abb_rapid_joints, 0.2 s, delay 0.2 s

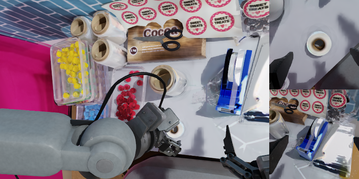R joints -77 18 -34 120 46 18 39, 275 -204 243, 75 23 -61, 28 -96 -3, 100. L joints 13 -69 84 -93 -106 34 -51, 229 14 76, 0 -1 -100, -71 -71 0, 86. Camera 292 -192 701, 8 45 -89, 3 -89 -45
T_ROB_R: MoveAbsJ [-76.8,18.4,-33.6,119.5,45.6,18.3,39.4], vmax, fine, tool0;
T_ROB_R: g_MoveTo 100.3;
T_ROB_L: MoveAbsJ [12.8,-69.0,83.8,-92.7,-106.0,34.0,-51.0], vmax, fine, tool0;
T_ROB_L: g_MoveTo 85.6;

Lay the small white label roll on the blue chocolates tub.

T_ROB_R: g_MoveTo 100.0;
T_ROB_L: MoveAbsJ [13.6,-73.9,89.9,-82.8,-103.7,29.5,-43.3], vmax, fine, tool0;
